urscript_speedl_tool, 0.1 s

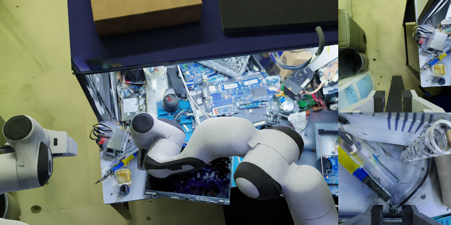R -83 1525 403, 0 100 0, 12 0 99, 21. L -371 1245 300, -3 100 0, 100 3 7, 19. Camera 1548, 0 94 33, 100 0 0

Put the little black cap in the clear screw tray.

speedl(in_tool([-0.004, 0.004, 0.004, 0.00, 0.00, 0.00]), a=5) # right
rq_move(180) # right
speedl(in_tool([0.000, 0.000, 0.000, 0.00, 0.00, 0.00]), a=5) # left
rq_move(189) # left
